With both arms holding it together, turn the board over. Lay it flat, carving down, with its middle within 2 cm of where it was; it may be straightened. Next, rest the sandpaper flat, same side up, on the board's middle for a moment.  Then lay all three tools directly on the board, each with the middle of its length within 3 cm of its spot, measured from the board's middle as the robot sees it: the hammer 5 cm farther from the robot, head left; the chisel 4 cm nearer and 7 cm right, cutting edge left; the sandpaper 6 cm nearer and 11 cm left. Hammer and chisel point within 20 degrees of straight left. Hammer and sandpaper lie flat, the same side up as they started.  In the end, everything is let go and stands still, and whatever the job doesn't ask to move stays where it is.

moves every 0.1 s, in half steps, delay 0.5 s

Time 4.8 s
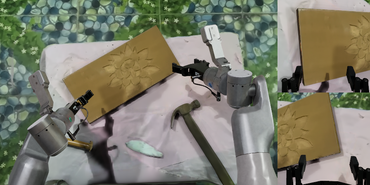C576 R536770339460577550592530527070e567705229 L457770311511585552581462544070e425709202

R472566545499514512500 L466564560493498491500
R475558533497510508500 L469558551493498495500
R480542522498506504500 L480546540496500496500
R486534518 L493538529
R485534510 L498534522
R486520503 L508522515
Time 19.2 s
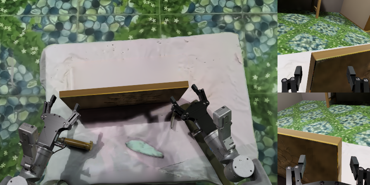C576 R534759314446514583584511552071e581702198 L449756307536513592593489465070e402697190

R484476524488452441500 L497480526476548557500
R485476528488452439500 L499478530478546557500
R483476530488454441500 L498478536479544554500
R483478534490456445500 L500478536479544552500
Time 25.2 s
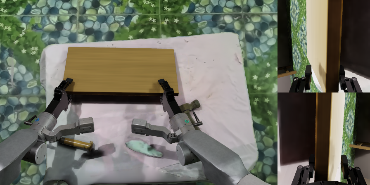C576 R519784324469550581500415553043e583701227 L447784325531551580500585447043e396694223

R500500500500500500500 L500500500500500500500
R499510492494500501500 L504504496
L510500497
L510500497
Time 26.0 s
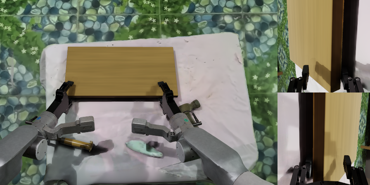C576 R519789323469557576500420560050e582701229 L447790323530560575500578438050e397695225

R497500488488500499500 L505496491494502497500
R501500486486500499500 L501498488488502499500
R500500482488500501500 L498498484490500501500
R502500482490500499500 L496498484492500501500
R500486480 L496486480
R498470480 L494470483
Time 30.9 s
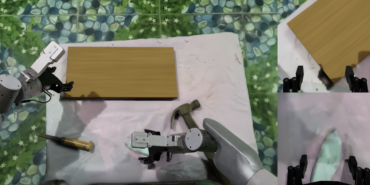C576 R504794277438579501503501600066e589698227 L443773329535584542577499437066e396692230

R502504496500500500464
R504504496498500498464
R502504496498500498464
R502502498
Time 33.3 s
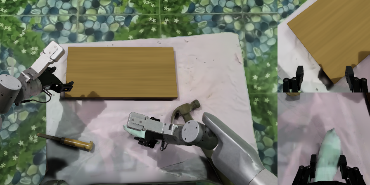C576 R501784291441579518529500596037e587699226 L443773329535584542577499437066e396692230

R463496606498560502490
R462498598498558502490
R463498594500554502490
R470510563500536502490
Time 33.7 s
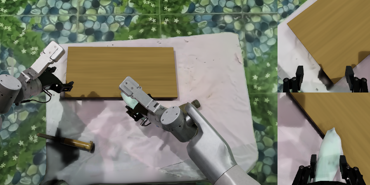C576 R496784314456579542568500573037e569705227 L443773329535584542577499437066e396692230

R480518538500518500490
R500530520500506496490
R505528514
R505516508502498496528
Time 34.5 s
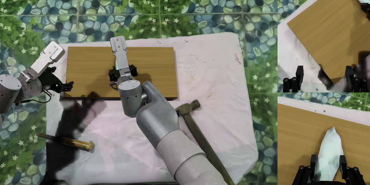C576 R486789342484579559597502523036e538697247 L443773329535584542577499437066e396692230

hold
hold
hold
R504474496
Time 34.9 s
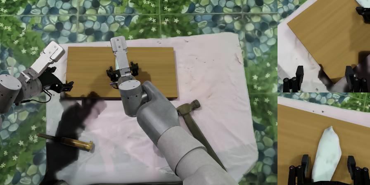C576 R487790343485579559597501524063e538696250 L443773329535584542577499437066e396692230

R507446493
R543448469498496498487 L525500505500496500500
R576466442493490495487 L548500513498492502500
R601486425491488491491 L586498517498488500500
R601490423493486491500e615510446 L607494527498484500500
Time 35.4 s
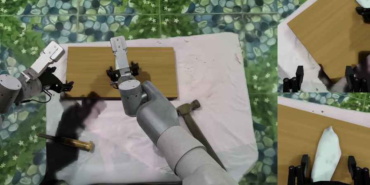C576 R487789343486580559597500524063e539696249 L443773329535584542577499437066e397693231

R601492423493486491500e611498448 L623492527498482498500
R603492423493486489500 L622492530498482498500
R597490424491486489500 L619494526498484498500
R599490423491486489500 L615494526498484500500
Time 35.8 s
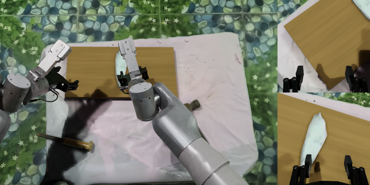C576 R497781334485582555596498529052e556702240 L448774331531585543581500441066e402695232

R597490426493486491500 L593496521498486500500
R560496456495492494500e553476472 L551494509498494498500e538496518
R519498488e515492490 L512498503e495492513
R535492470498494496500 L515500509500496502500
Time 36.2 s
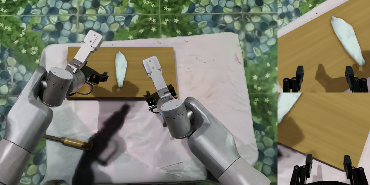C576 R518779318486586548592493539051e578702229 L470774337524586545588501452066e420702237

R556490454495492494500 L515500509
R564496455493492493500 L516496502
R528496477
R510496495
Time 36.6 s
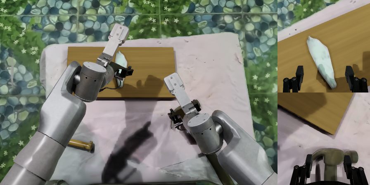C576 R533778307488589543588489546051e593696222 L486773340521586546591499459066e435703241

R496496500
R496498500
hold
hold
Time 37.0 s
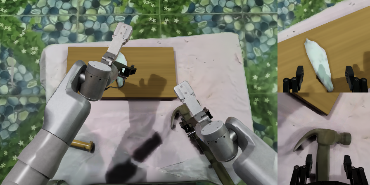C576 R543777300489591540585488551051e600692218 L488773340520587546592500461066e437702243

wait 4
Re502500498 Le494498505
L498522504500496500500
Re502498500 L497522506e501494510
L504534502498496500500
Re502498500 L505520506e503492512
Re502498500 L504510498e495494509
L502520504502498500500
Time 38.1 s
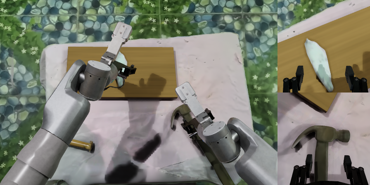C576 R543777299489591540585488551051e601691218 L487774341519586546592500462066e436702243

Re504498500 L496522504e501494512
Re502498500 L504512496e495492511
L503520506500498500500
Re502498500 L496524504e505492514
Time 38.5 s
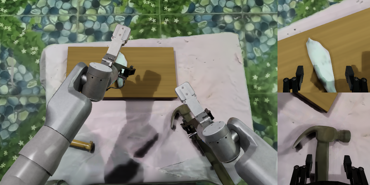C576 R543777299489591539585488551051e601691218 L487779341518587546593500464066e437700245

R500526498 L504526498
R500526498e496502502 L506514501e503492510
R499514494e498500502 L504506498e497494508
R496528498 L502514502
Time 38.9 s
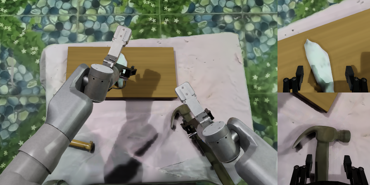C576 R543777299489591539585488551051e601691218 L487782342518586547594500466066e437699247

R496554496 L498520502
R495564492498498500500 L502516496
R498554496 L508506499
R500546496 L506508499
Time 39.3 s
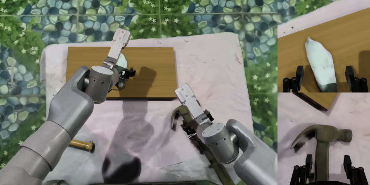C576 R543780299489591540585488551051e600692219 L487787342517587547594499466066e438698249

R498526498500500502460 L506504499500500500460
R498510498500500502460 L506500499500500500460
R500502498500500500463 L506500497500500500460
R500502498498500498473 L506500497500500498465
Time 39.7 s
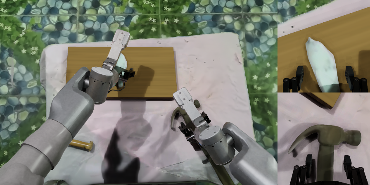C576 R543790299489591540585488552051e598693220 L486790342517587547594500466066e439697251

R500502498498500500473 L506500495500500498467
R500502498500500500473 L506502495500500500467
L502502498500500500468
R500484498 L500482498
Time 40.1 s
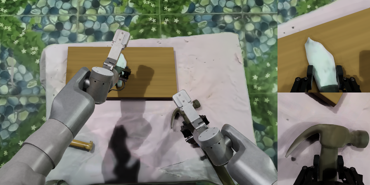C576 R542794299488591540585488552028e596695221 L486790343516587547594501466035e440697251

R502464498 L498462498
R501438506 L498470504e476498502
R499420514 L498490504e487494507
R497446512 L496496504
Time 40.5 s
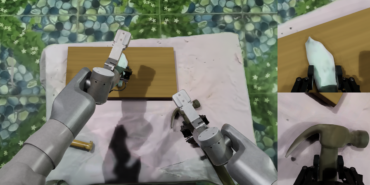C576 R542794299488591540585488552028e596694221 L487790343517586548594500466034e439697251

R497478510 L498494504
R499494506 L500496504
R499494506 L500496504
R499494506
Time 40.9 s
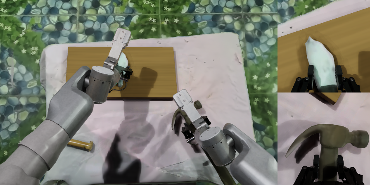C576 R542787297489592538585489552028e599693219 L487786342517587547594499466034e436697250

R499494506
R501496506
R500496504
hold
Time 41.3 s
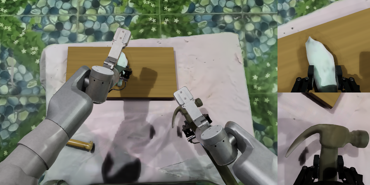C576 R542783297488591539585489552028e600692219 L487786342517587547594500466033e436697250

hold
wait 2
R483500526500486500490 L485500489500518500490
R465500552500474500490 L470500479500536500490
R445498586500460500490 L437504472500550504490
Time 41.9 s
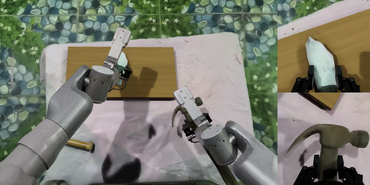C576 R542782298488591539585488552028e600691220 L487785342517586547594500466033e434697251

R428498604500450500490 L430502467500562504490
R424490620504448500490 L422500468500566504490
R424488624504446500490 L424500468500566504490
R429492616502448500490 L424500468502564504490
R433492611502450500490 L424500468502564504490
R452508581502466498490 L433504473500558504490
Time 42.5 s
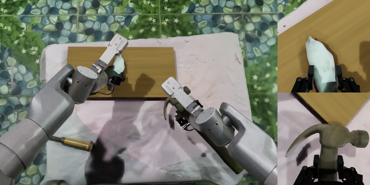C576 R533783309479592534570490570028e596690233 L482785337532586539579498439033e423694251

R471520553502482498490 L446508481500550502490
R488536517498492498490 L469520491500526502490
R496538504 L488532497500506502490
R500524498498500498517 L499522494500502500529
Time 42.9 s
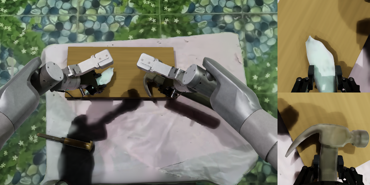C576 R518783331465591524537490592028e580684257 L469785328547586519539499408033e410685255

R500510496498502500517 L501510492498500500529
R500504496500500500514 L500504496498500500525
R504506496 L500502498498500500508
R505506493
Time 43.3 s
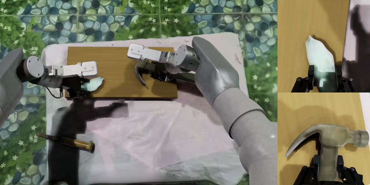C576 R512787341463591521525488596028e562682266 L460788325550586506512500401033e412682259

R507508493
R503506494
R504504498
L499474494
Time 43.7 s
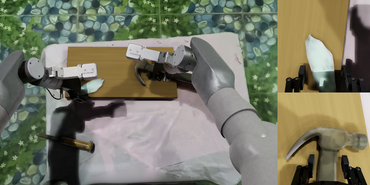C576 R511788342462590521524488596043e558682266 L459790324550587506512500401060e414683259

L497446490
L475448454502510502488
L461462414502522504488
L452480386501524506492e408480431
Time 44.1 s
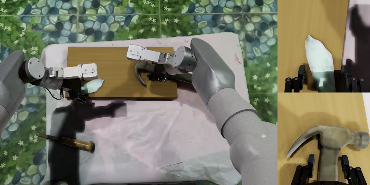C576 R512789341463591520524488596043e558683266 L460790324550587505511500401061e413683259

L451488380500522504500e420482428
L457492378498522502500
L454492382498524504500
L466492407498518504500
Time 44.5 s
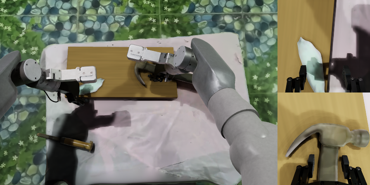C576 R512789341463591520525488596043e558683266 L459781317550587503506500400054e402679255

L473496428500512504500
L486498463500506502500
L492500485
hold
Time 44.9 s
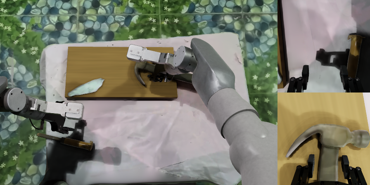C576 R512789341463591520524488596043e558683266 L450778293547588495488500401050e386674242

hold
hold
hold
hold
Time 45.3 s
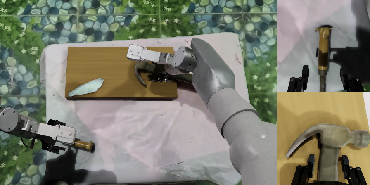C576 R512789341463591520524488596043e558683266 L446778281544589491480500402050e380670236

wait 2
R527498493504502496500
R557498486507502491500
R602498477513504487500
R620496472516504482500
R631502464516504480500 L498528502500502500500
R627504465514504482500 L496556502
R627510465514504482500 L500566498500504500500
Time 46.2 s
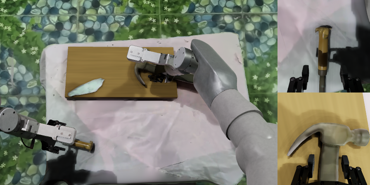C576 R515789340465591522525486596043e564683265 L446777281544589491480500402050e380670236

R627514467516504480500 L500564498
R601514469512502485500e547500451 L502554498
R578512474509502489500e532502461 L504548496
R537504488504502496460 L504526498498502500460
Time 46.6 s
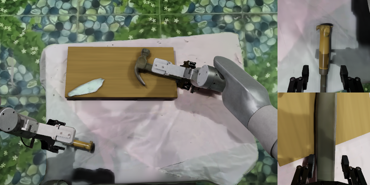C576 R539788335477591534525472593043e586682257 L445781282544589491480500402050e381671237

R512502495500502498460 L504510498498502500460
R498498502502500500470 L502502502500500498464
R498498502502500500471 L502500502500500498482
R498498500500500500471 L502500502500500500482
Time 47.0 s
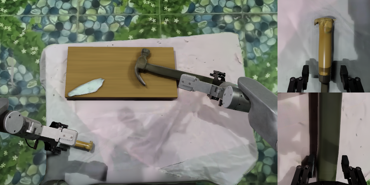C576 R562790329489589543522460589043e598680248 L444793282544589491478501402050e386677239

L502500500500500500482
L502484500
L502468500
L498446502
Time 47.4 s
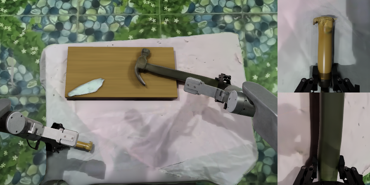C576 R565791328490589544523459588031e600680246 L444795281544589490478500403020e388679240

L496432504
L497456506
L497486506
hold
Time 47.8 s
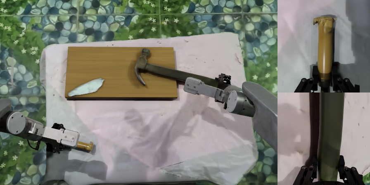C576 R565791328491589544523459588031e600680246 L445793281544589489477499403020e387678240

hold
R492480505500498500490
R487462509500494500490
R461470530500490502490
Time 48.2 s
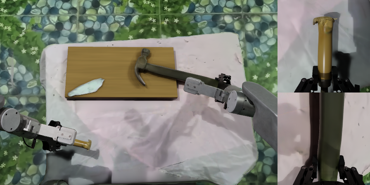C576 R565791328491589544523459588031e600680246 L445784281544589490478500403020e383673238

R440486546502490500490
R423494554502490502490
R423498552500490502490
R429498550502490500490
R426498546502490500490
